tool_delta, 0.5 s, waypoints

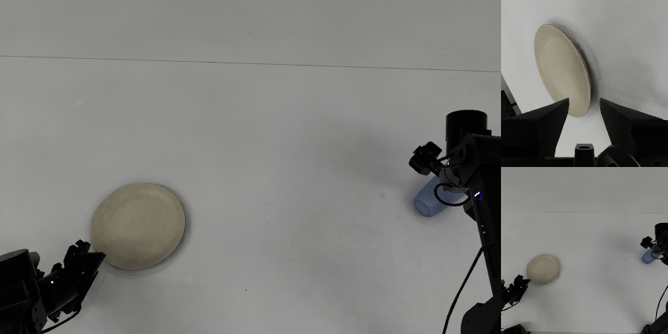R 393 797 425, 24 93 28, -67 -5 74, 88. L -278 835 279, 34 69 64, -45 72 -53, 40. Camera 883, 1 86 51, 100 -1 0

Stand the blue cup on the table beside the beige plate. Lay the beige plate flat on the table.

R485505503509511506500 L498503502498509489501
